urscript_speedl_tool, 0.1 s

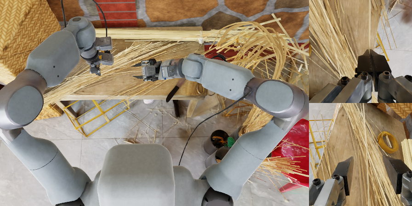R -93 993 525, -80 55 24, -11 -53 84, 41. L -245 994 510, 0 100 0, 14 0 -99, 2. Camera 1572, -1 93 35, 100 1 0

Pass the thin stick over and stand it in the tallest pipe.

speedl(in_tool([-0.005, -0.001, 0.019, 0.00, 0.00, 0.00]), a=5) # right
rq_move(155) # right
speedl(in_tool([-0.004, 0.003, -0.024, 0.00, 0.00, 0.00]), a=5) # left
rq_move(255) # left
